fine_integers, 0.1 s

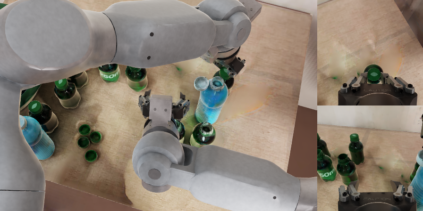R 524 45 108, 75 -2 -66, -4 -100 0, 74. L 581 -102 136, 20 -19 -96, -63 -78 2, 30. Camera 119 37 977, 39 3 -92, 6 -100 0
52375,4505,10818,28473,-547,12995,7360,58133,-10196,13559,28370,-9974,3899,3049

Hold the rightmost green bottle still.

52377,4514,10831,28476,-547,12997,7376,59774,-8719,14336,27506,-12096,3971,0
